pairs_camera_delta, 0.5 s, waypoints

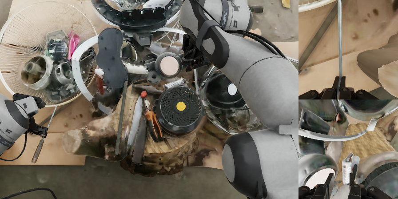R 129 -117 1090, -26 56 78, 40 80 -45, 28. L -410 135 1246, 25 40 88, 93 16 -34, 5. Camera 1104, 0 -27 -96

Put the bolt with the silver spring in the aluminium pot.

R: position x=-3 y=+2 z=+1 rotation rx=-1.2 ry=+0.8 rz=+1.2 grip=+1 | L: position x=+4 y=-3 z=+6 rotation rx=+0.9 ry=+1.8 rz=-0.4 grip=-5
